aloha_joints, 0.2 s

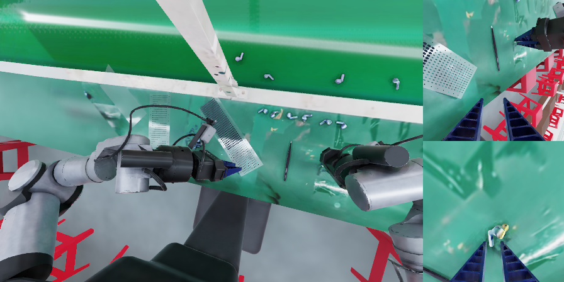R joints -28 -55 30 -97 -59 85 -18, 313 -306 15, -1 1 -100, -66 -75 0, 21. L joints -35 51 -48 -125 67 52 31, 264 -34 141, 9 -72 -68, -10 -69 72, 29. Camera 365 -74 686, -8 23 -97, 21 -95 -24
[-0.611, 0.882, -0.830, -2.176, 1.166, 0.910, 0.536, 0.28, -0.483, -0.958, 0.520, -1.687, -1.032, 1.488, -0.319, 0.20]

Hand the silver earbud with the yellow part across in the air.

[-0.611, 0.882, -0.830, -2.176, 1.166, 0.910, 0.536, 0.27, -0.481, -0.955, 0.524, -1.679, -1.028, 1.483, -0.324, 0.21]
